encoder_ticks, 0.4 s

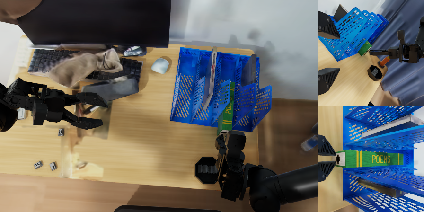R joints -87 -44 142 -132 -100 -39 -75, 393 -160 72, 66 -5 -75, -8 -100 0, 12. L joints 100 113 74 -64 43 -70 -59, 412 254 233, 3 -89 -45, -70 30 -65, 59. Camera 148 61 1071, 34 2 -94, 6 -100 0
1060,1550,3663,547,914,1606,1199,12,3184,3329,2889,1320,2538,1257,1372,59

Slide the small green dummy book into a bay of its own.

1042,1551,3646,580,863,1629,1243,12,3184,3329,2889,1320,2538,1257,1372,60
